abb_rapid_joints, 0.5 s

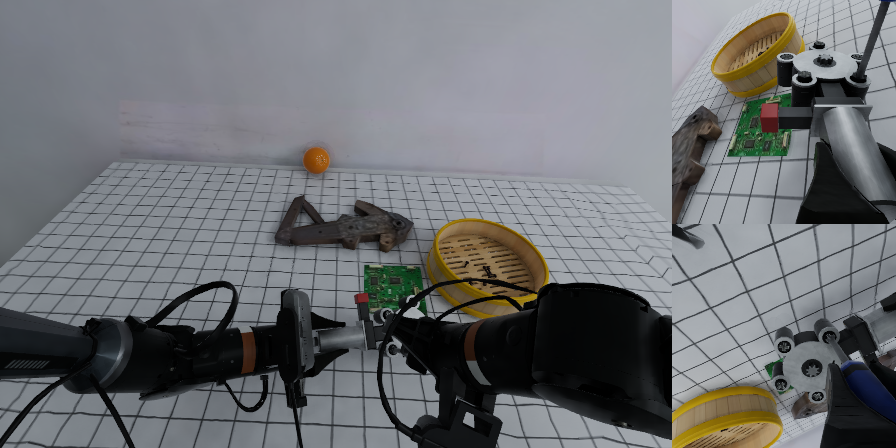R joints 59 73 -52 -20 56 -90, 192 -83 149, 44 20 -88, 26 91 33, 20. L joints -32 95 -25 44 -49 13, 237 13 88, 35 -85 -39, -87 -14 -46, 29. Camera 23 30 512, 74 -2 -68, 1 -100 4
T_ROB_R: MoveAbsJ [59.5,73.1,-52.5,-20.1,56.4,-89.6], vmax, fine, tool0;
T_ROB_R: g_MoveTo 19.7;
T_ROB_L: MoveAbsJ [-31.7,95.4,-25.2,44.4,-49.2,12.8], vmax, fine, tool0;
T_ROB_L: g_MoveTo 28.9;

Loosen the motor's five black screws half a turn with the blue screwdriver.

T_ROB_R: MoveAbsJ [61.1,73.6,-53.5,-23.6,58.6,-117.9], vmax, fine, tool0;
T_ROB_R: g_MoveTo 0.0;
T_ROB_L: MoveAbsJ [-31.7,95.3,-25.2,44.4,-49.2,12.8], vmax, fine, tool0;
T_ROB_L: g_MoveTo 0.0;
